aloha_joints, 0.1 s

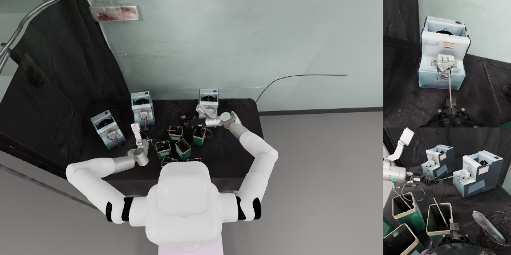R joints 73 32 -97 -57 70 -7 49, 536 -8 162, 14 92 -37, 98 -17 -7, 0. L joints -68 51 111 -100 -95 -31 48, 533 243 97, 90 5 -42, 15 -97 20, 1. Camera -128 -20 1319, 48 -2 -88, -1 -100 1
[-1.180, 0.894, 1.945, -1.740, -1.655, -0.540, 0.830, 0.02, 1.266, 0.563, -1.690, -0.997, 1.214, -0.117, 0.852, 0.00]

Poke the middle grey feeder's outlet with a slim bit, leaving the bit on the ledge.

[-1.174, 0.887, 1.952, -1.712, -1.647, -0.543, 0.821, 0.00, 1.261, 0.550, -1.689, -0.987, 1.215, -0.119, 0.852, 0.00]
